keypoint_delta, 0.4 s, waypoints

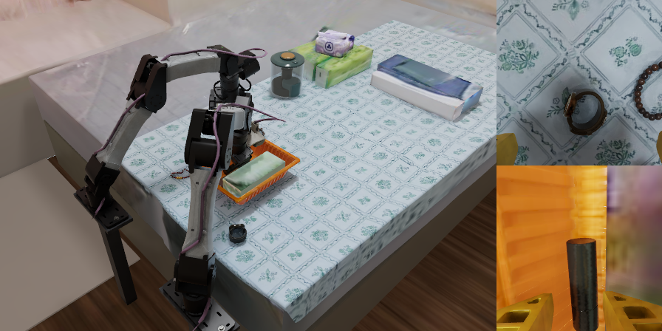R -45 895 1112, -8 92 39, 66 34 -67, 30. L -62 832 1296, -1 93 36, 100 1 -1, 84. Camera 943, 0 64 77, 100 0 0

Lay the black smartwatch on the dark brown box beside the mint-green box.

R502498498501501498495498503 L506552506479507498492507458
